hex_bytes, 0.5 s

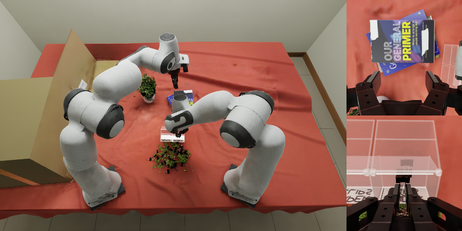R 39 1123 476, -1 97 -24, 100 0 -3, 8. L 22 879 713, 14 99 1, 5 0 -100, 60. Camera 1181, 1 88 48, 100 -1 0

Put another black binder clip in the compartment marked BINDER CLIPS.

8037FF7FC800800800FEF8008008008008008004B4
